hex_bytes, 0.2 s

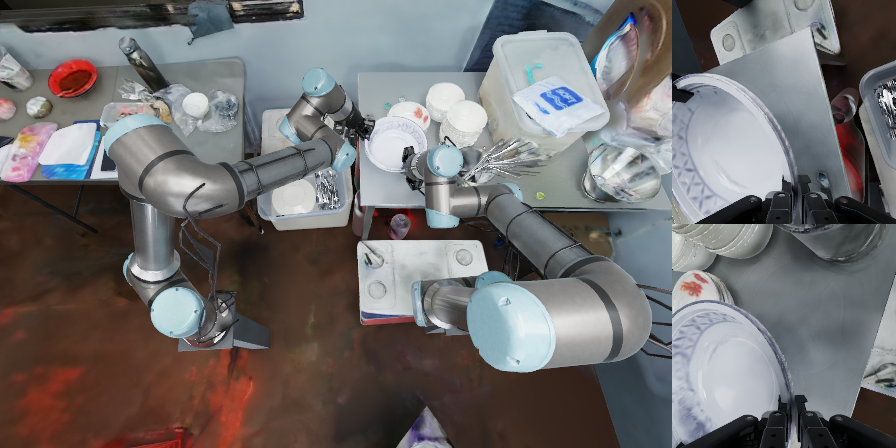R 210 930 567, -12 88 45, 20 47 -86, 10. L 90 920 689, 47 88 11, -86 42 28, 9. Camera 1076, -1 92 38, 100 1 0

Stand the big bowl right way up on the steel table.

87784C81F800800800FF980B7A486A800800800FF1
